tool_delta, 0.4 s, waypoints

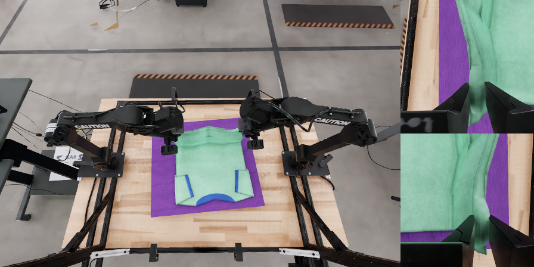R 162 679 333, -41 88 24, -10 -30 95, 11. L -93 680 319, 44 85 29, 7 29 -95, 12. Camera 928, -1 91 42, 100 1 0

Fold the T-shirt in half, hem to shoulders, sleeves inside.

R505479489496501499489 L506522489503501501488
